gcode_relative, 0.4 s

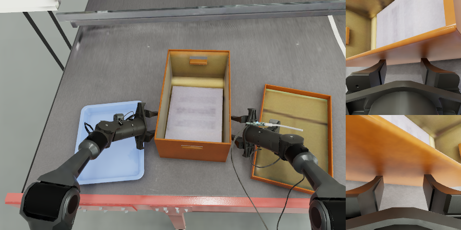R 408 -167 94, 60 56 -57, 73 -9 68, 60. L 431 111 99, 51 -58 -63, -73 9 -68, 60. Camera 0 -16 867, 51 7 -85, 2 -100 -7

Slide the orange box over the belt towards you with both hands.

T1 G91 G1 X-41.8 Y1.9 Z-0.5 A0.1 B-0.1 C3.7 S59.9
T2 G91 G1 X-56.0 Y8.3 Z3.2 A0.1 B-0.5 C3.9 S60.5
